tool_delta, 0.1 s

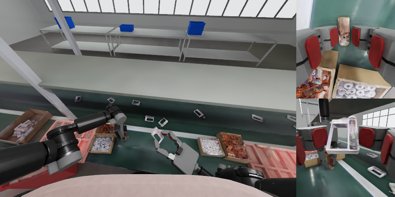R 70 649 272, -78 -16 61, 61 3 79, 32. L -198 868 349, 2 100 1, 19 0 -98, 33. Base. Camera 885, 1 73 69, 100 -1 0

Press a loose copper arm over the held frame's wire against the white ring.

R503499497500500500491 L500500500500500500500 B500500500
